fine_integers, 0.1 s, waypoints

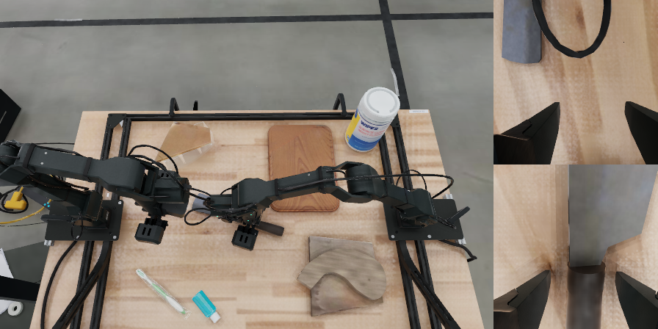R -9 -1 14, 0 -2 -100, 95 -30 1, 47. L -22 228 139, -3 -12 -99, -98 19 1, 47. Camera -298 1 1024, 43 2 -90, 0 -100 -2
-925,-96,1425,25149,18448,-167,4730,-2186,22770,13885,19366,-23377,1085,4680

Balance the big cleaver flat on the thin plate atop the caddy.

-922,-137,2192,25060,18413,-301,4824,-2146,22802,13804,19386,-23394,1053,4774
